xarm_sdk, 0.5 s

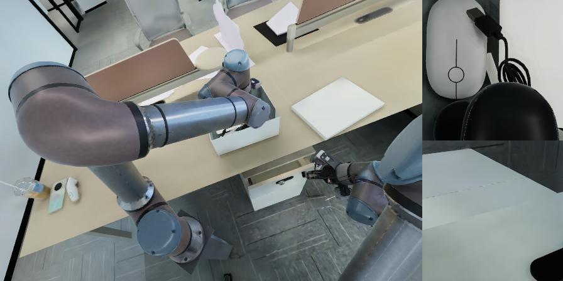R 470 -11 141, 3 66 -75, -62 60 50, 0. L 547 294 344, 8 7 -99, 71 69 11, 61. Camera 88 -1 1012, 35 45 -82, 49 -84 -25
right.set_servo_cartesian([469.9, -11.0, 141.1, 146.2, 25.2, -150.2])
right.set_gripper_position(0)
left.set_servo_cartesian([546.8, 293.6, 344.2, 173.6, 0.3, 134.0])
left.set_gripper_position(588)

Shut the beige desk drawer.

right.set_servo_cartesian([479.6, 0.0, 141.0, 146.2, 25.3, -150.1])
left.set_servo_cartesian([546.4, 292.6, 330.0, 173.0, 0.0, 133.9])
left.set_gripper_position(200)
